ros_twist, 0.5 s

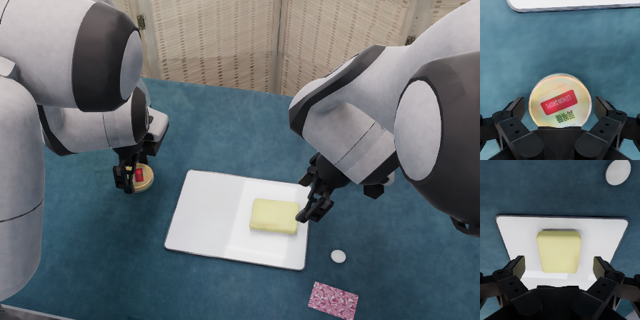R 494 -37 84, -3 42 -90, -100 -9 0, 85. L 526 343 17, 0 0 -100, -100 -4 0, 85. Camera -104 -54 851, 65 16 -74, 24 -97 0

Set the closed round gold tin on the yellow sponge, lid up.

right_twist: {linear: {x: -0.046, y: -0.031, z: -0.003}, angular: {x: -0.13, y: 0.00, z: -0.06}}
right_gripper: {position: 0.067}
left_twist: {linear: {x: 0.000, y: 0.000, z: 0.001}, angular: {x: 0.00, y: 0.00, z: 0.00}}
left_gripper: {position: 0.031}
